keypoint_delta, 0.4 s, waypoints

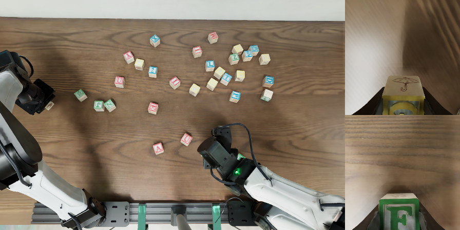R 158 766 141, -3 87 49, 100 3 1, 29. L -427 735 293, -14 98 12, 56 -2 83, 30. Camera 787, 2 95 32, 100 -2 0

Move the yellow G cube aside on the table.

R506497503486505492525503492 L491532492489503478510501502
